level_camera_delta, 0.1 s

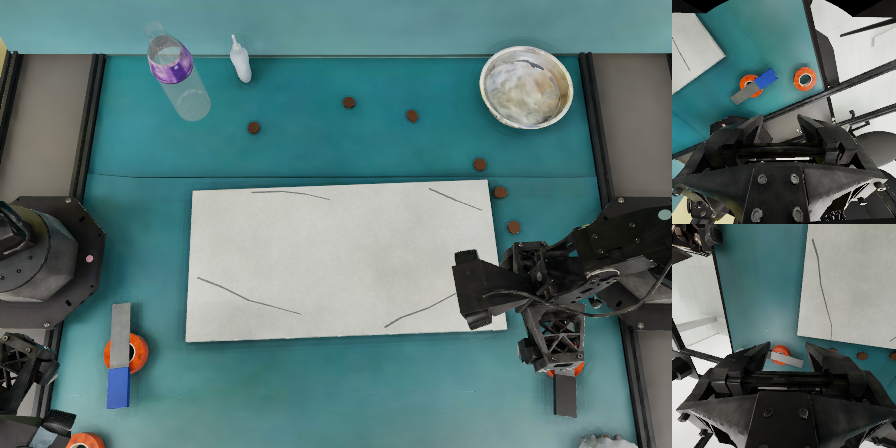R 233 686 70, -7 97 -23, -8 23 97, 61. L -368 644 -25, 0 100 -1, -43 -1 -90, 61. Camera 792, -1 96 29, 100 1 0

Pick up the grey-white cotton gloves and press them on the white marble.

R517507474505500500500 L499504498501500501500
